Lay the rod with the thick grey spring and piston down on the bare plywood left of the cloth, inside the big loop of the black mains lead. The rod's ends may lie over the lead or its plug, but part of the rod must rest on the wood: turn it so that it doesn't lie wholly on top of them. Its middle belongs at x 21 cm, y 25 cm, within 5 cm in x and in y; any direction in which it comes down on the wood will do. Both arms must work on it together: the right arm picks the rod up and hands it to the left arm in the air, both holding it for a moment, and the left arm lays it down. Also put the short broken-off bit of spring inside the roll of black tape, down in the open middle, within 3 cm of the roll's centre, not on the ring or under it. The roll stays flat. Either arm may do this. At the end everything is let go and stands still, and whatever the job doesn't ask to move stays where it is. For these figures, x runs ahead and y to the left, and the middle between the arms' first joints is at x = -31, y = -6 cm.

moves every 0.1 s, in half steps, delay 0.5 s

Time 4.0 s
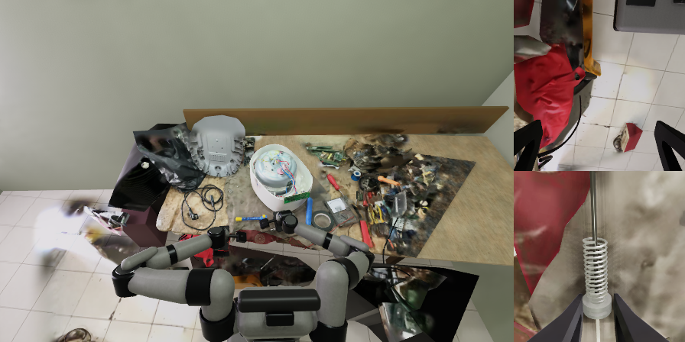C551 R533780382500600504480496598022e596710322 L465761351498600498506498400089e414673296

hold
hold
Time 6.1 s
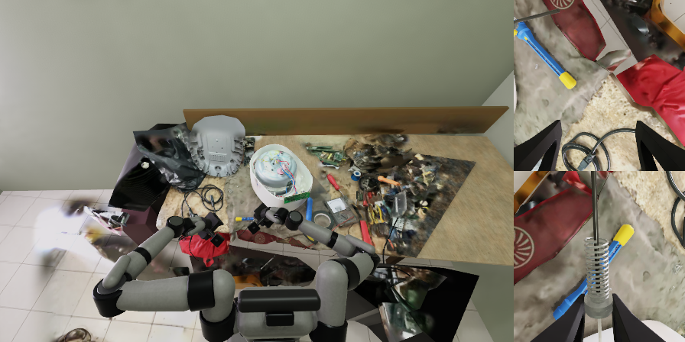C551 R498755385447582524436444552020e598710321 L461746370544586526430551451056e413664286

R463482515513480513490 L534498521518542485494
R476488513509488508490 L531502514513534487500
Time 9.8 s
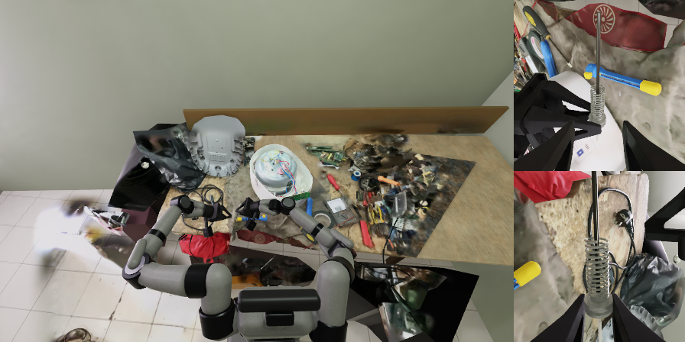C551 R480750391420559512442419510020e584716328 L471744380573568511432571517038e414687304

L510506503502500501463
L505504503501498498463
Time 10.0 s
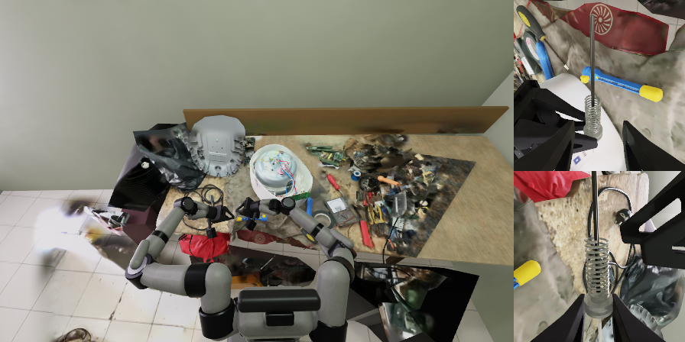C551 R480750391420559513442419510020e584716328 L476748381573567512432571518038e415691305

L502500504501498498478e499512497
L501500505503498499487
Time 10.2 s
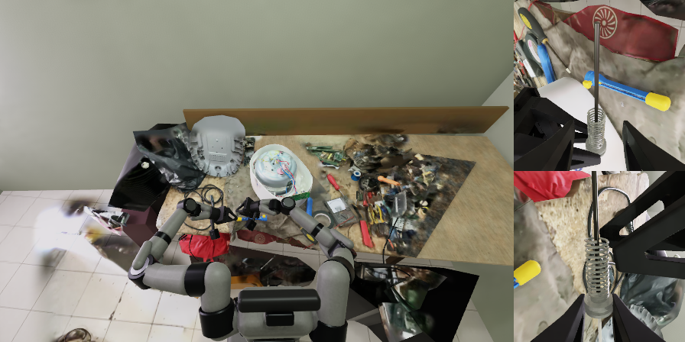C551 R480750391420559513442419510020e584716328 L478749380574567511432572518038e415693306

L501504503502500501487
L501502503502500501487
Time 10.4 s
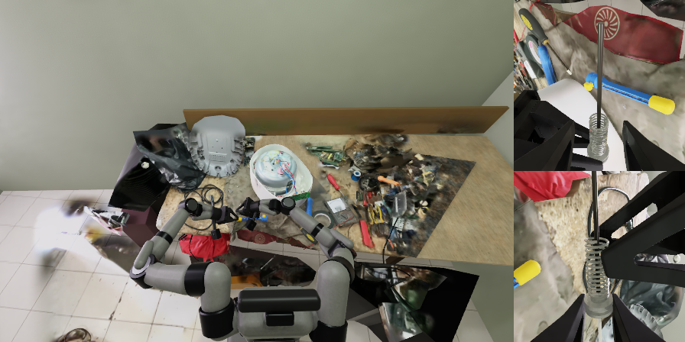C551 R480750391420559513442419510020e584716328 L479750380574567510432572518030e416694306

L500502504
L500502504
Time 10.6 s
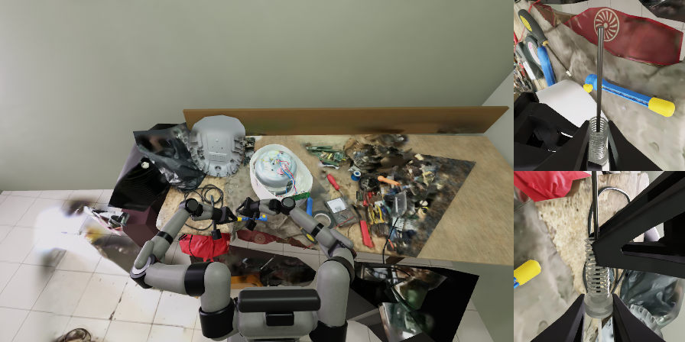C551 R480750391420559513442419509020e584716328 L479751380574567510432572518014e416695306

hold
L502500504
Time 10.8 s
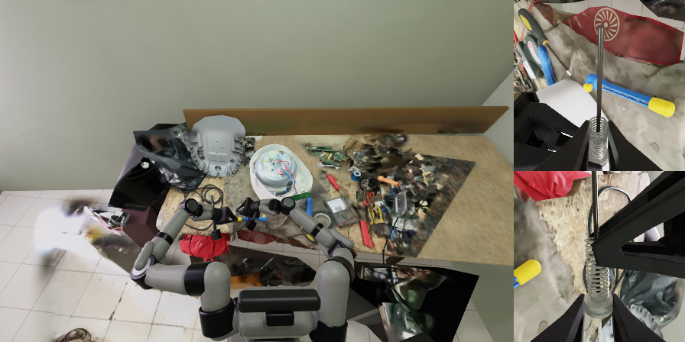C551 R480751391420559513442419509020e584716328 L479751380574567510433572518014e416696306

L501500503
L500502504
L500502504
L501500503
L502500504
L500502504
L500502504
L500502504
L501500505
L502500504
L502500504
L500502504
L500502504
L502500504
L502500504
hold
L500502504
L500502504
hold
R500500500500500500519
R500498500500500500519
R500500500500500500517
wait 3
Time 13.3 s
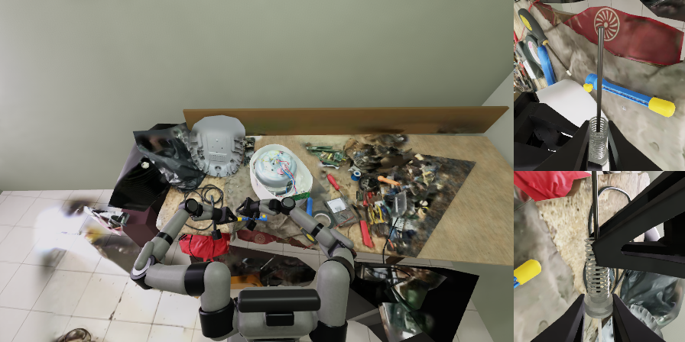C551 R480751391420559513442419509020e584716328 L479751380574567510433572518014e416696306

hold
R513494498
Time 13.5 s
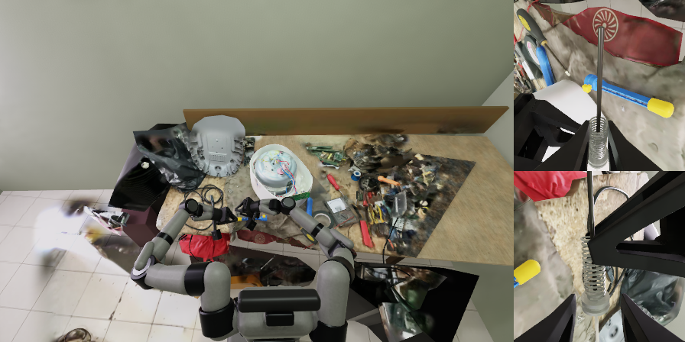C551 R480750391420559513442419510036e584716328 L479751380573567510432571517014e416696306

R524484496
R531486502498504496500 L492500505498496503490
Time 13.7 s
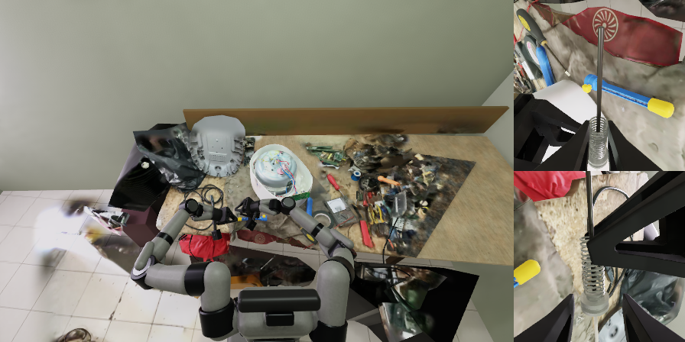C551 R480750391420559513442419510037e584716328 L479751380573567510432571518014e416696306

R534494509496508491500 L483502509498492508490
R528508512487522483496 L461508519496480519490
R524514514479532476500 L444508527495474527490
R521528512474536470492 L423510535495466536490
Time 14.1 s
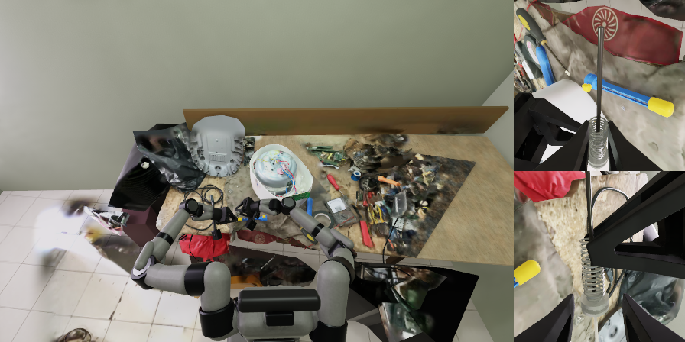C551 R481749390419558512443419510037e585716328 L479751380573567510432571518014e416696306

R521536515471540466495 L417508541495462539490
R521536520471542466493 L418508539494462541490
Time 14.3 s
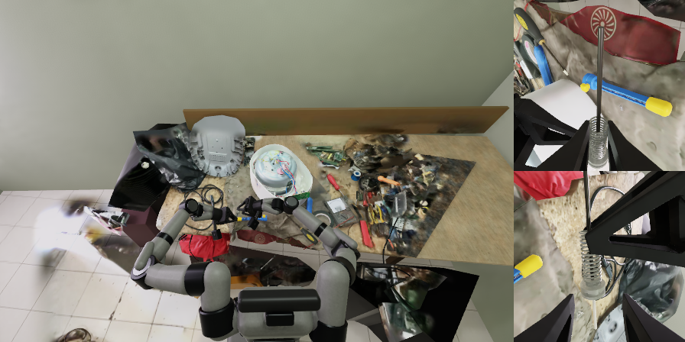C551 R483748391420559513442419511037e587714328 L479752381572568511431570516014e416695306

R513530517473542467500 L415508540492462540490
R508528514472542469500 L421510539493462538490
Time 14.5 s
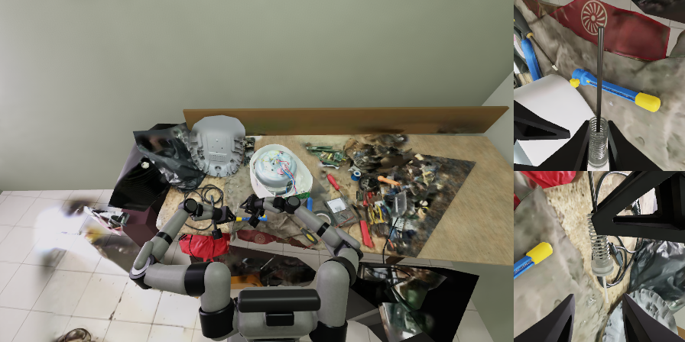C551 R487748395428566519438426525034e589713327 L474754383564575516423563508014e415692306

R508528514470542468500 L425512539495460539490
R515530518471542466500 L445516530494466534490
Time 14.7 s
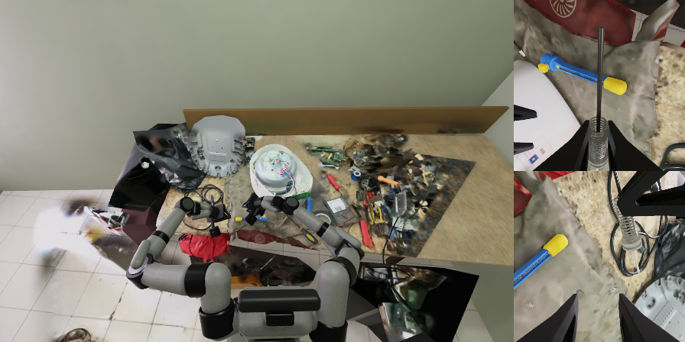C551 R489751396436574522435434538030e589712327 L468755387554582521417555499014e415689305

R511526516471540466500 L454518526493470531490
R506524513474538470500 L448532532495476525490
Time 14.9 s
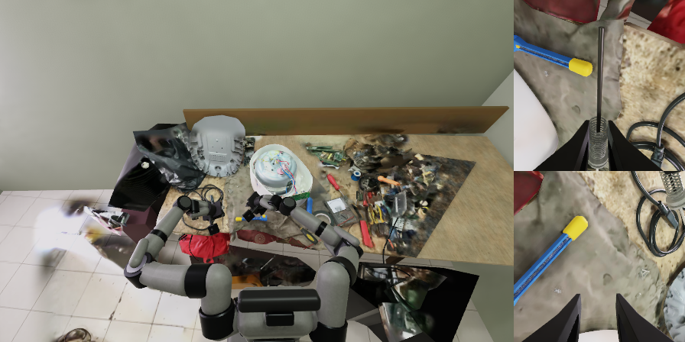C551 R493755399450583523436446554025e587711329 L460756391538589525410542486014e415686305

R503524511475536471500 L445542537497482517490
R501526505481526477500 L449550535498486515490
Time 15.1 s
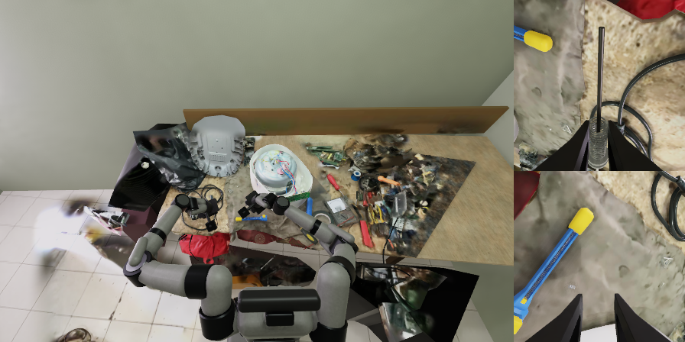C551 R494757401462590521441459569024e582710332 L451758395520594528408528472014e416684306

R498524503487518483500 L460556527496488514490
R501544503492510490500 L482546515495492509490
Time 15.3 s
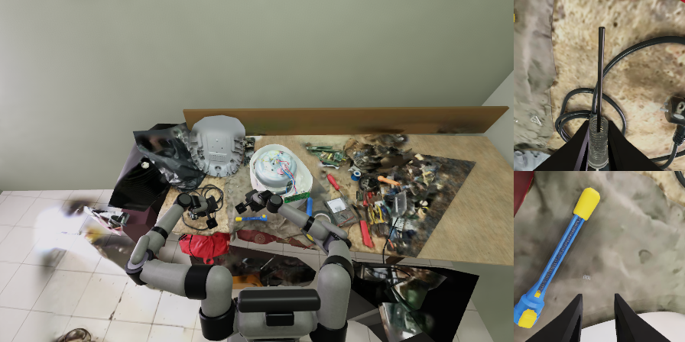C551 R496760403476596516449474582024e576708335 L445760398505596527409516461014e417684307

R504566505494506494500e461498502 L493532508496494502490
R502556504498504496500e471496501 L497510505
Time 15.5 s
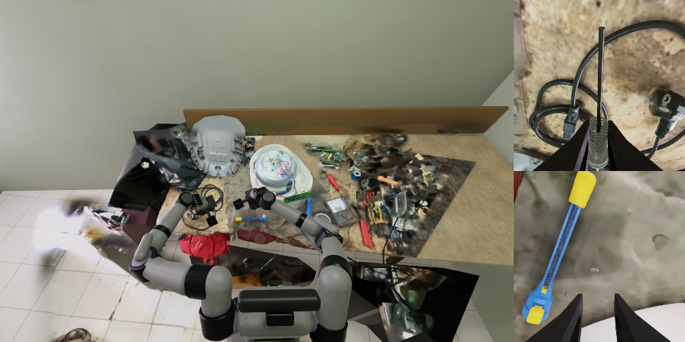C551 R498763406488599509460487591024e569706338 L440763402496596526412509453014e418686310

R500542496 L495504501
R493516496 L497502498
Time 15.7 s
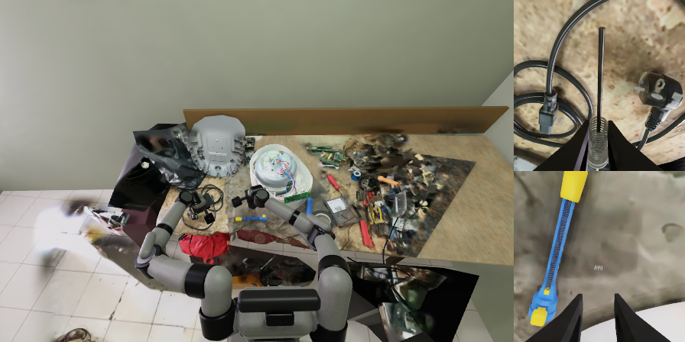C551 R498765407495600504467495594024e562704339 L434767406488596526414503449014e420689313

R493506496 L499502497
R501504498
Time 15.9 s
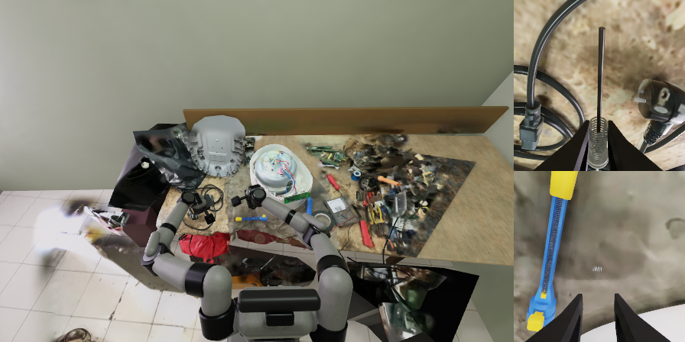C551 R499769408499600503471497596024e558704340 L432772407486596524415501447014e422692315

R501504498
R501504498 L498502496
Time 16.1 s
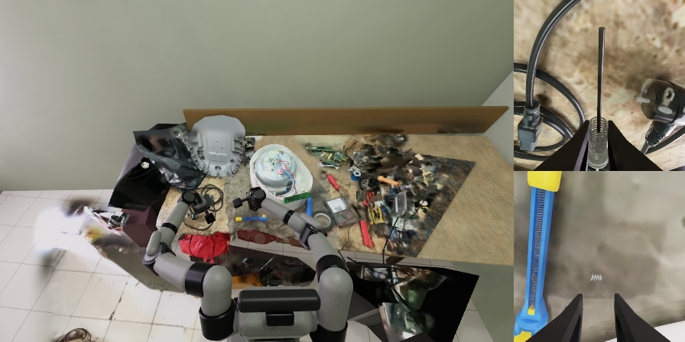C551 R500776408500600501474499596024e555704340 L432772408485596524416501446014e423693316

R501504498 L497502498
R501504498 L497502498
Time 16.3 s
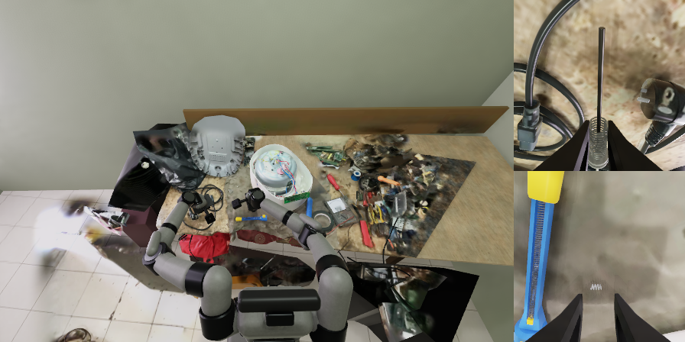C551 R499776408499600501473499596024e555704340 L432772408485596524416501446014e423693316

hold
hold
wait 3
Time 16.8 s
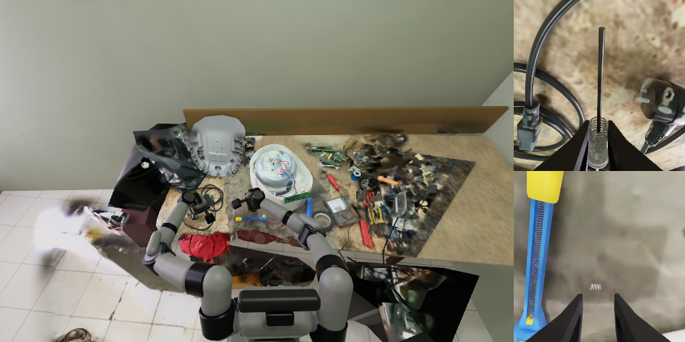C551 R499776408500600501473499596024e555704340 L432772408485596524416501446014e423693316

hold
R500510500498498499500 L498512499499502502490
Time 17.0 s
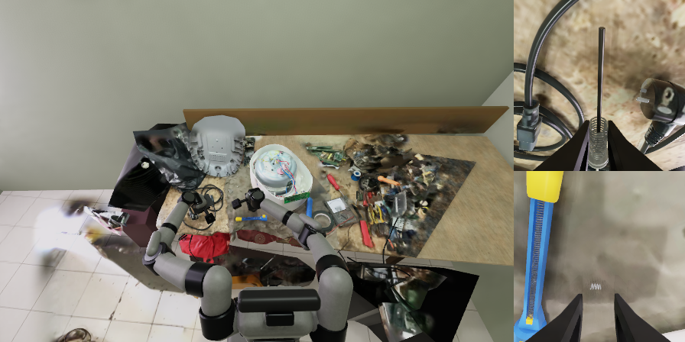C551 R499776408500600501472499596024e555704340 L432772408485596524416501446014e423693316

R500520500 L496522495499504502490
R497520501 L499532495
R497520498 L505536496
R498512499 L507528500
R498504499 L509520501
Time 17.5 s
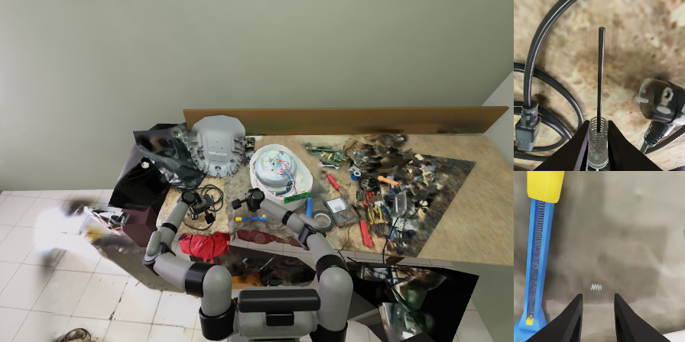C551 R499776408500600501472499596024e555704340 L431772408485596524416500446014e423693316

R499500502501500503476 L505508503501502498514
R499500502501500503476 L503502502501500498510
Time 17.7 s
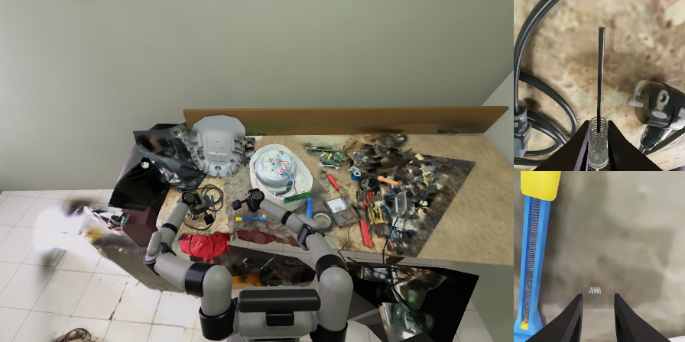C551 R499778408501600501471499596024e554705340 L430775407483596523416499446014e423694316

R500500500500500500489e499492502 L503500499501500498508
R498500499499500502494e496492502
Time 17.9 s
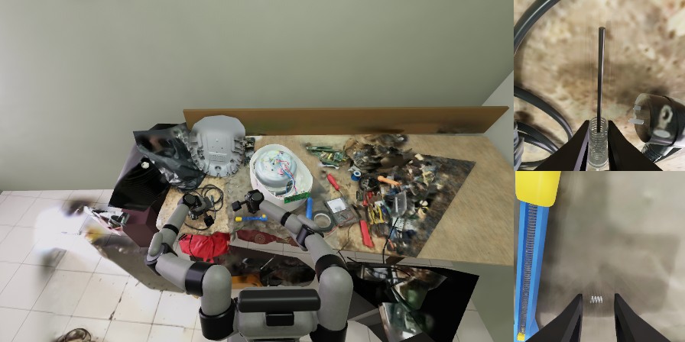C551 R499780408502600501471499596024e553705340 L430778407483596523416498446014e424696317

R501502498497502501494
R501500498497502501494 L504500500
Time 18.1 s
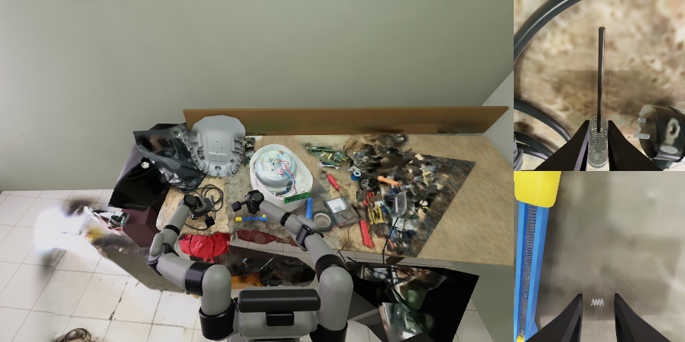C551 R499781408501600501470499596011e553706340 L430780407484596523415499447014e424697317

L504500500
L504500500
